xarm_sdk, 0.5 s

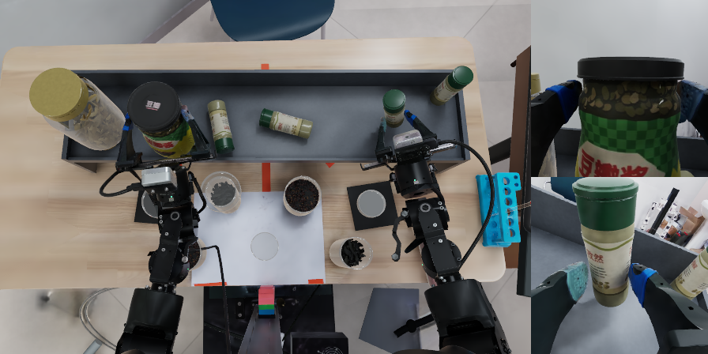R 402 -254 183, 98 12 -15, 16 -94 31, 35. L 381 169 289, 87 9 48, 11 -99 -2, 79. Camera 153 -7 848, 20 0 -98, -3 -100 -1
right.set_servo_cartesian([401.7, -253.6, 183.0, 115.7, -69.6, 72.4])
right.set_gripper_position(319)
left.set_servo_cartesian([381.3, 168.7, 289.4, -2.2, -61.5, -171.5])
left.set_gripper_position(713)

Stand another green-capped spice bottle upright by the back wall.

right.set_servo_cartesian([437.5, -286.5, 177.2, 134.3, -82.1, 41.0])
right.set_gripper_position(176)
left.set_servo_cartesian([405.6, 208.7, 265.4, 0.7, -59.7, -170.7])
left.set_gripper_position(588)
